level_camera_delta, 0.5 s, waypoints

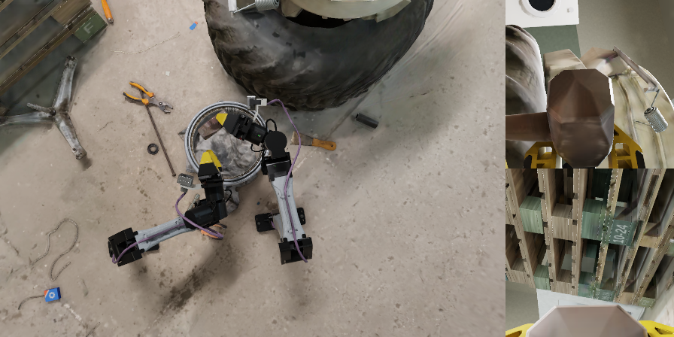R -99 933 225, -91 -10 41, -2 98 19, 41. L -138 948 119, -15 -23 96, 3 -97 -23, 71. Camera 1361, -1 100 8, 100 1 0

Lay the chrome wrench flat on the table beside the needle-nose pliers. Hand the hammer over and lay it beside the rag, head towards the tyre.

R500500500500500500459 L505505521496502507501
